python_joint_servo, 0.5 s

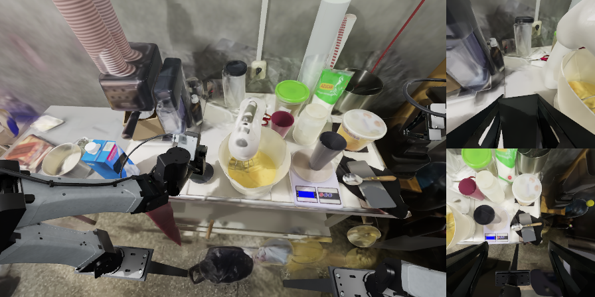R joints -14 77 98 -83 -7 -11, 277 -405 312, 48 0 -88, 0 -100 0, 98. L joints -46 85 30 31 -33 -13, 334 147 131, 92 -18 -34, -19 -98 -1, 49. Camera -19 9 626, 58 9 -81, 9 -100 -4
right.servo_j([-0.237, 1.348, 1.717, -1.454, -0.115, -0.197])
right.gripper.move(0.098)
left.servo_j([-0.798, 1.487, 0.529, 0.540, -0.568, -0.222])
left.gripper.move(0.049)

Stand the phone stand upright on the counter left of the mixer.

left.servo_j([-0.812, 1.484, 0.484, 0.581, -0.582, -0.199])
left.gripper.move(0.038)
